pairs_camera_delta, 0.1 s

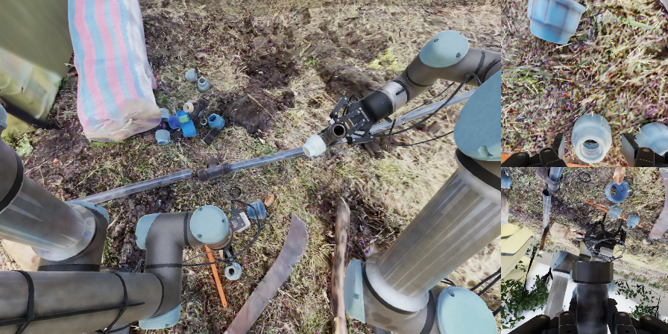R 209 -81 654, -84 53 -10, 54 84 -5, 34. L -84 243 799, 0 42 91, 49 79 -36, 67. Camera 872, 0 -42 -91

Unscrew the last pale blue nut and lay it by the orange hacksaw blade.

R: position x=-1 y=-4 z=-2 rotation rx=-4.1 ry=-6.3 rz=+2.4 grip=-34 | L: position x=+1 y=-5 z=-11 rotation rx=+0.0 ry=+3.4 rz=+7.4 grip=+4
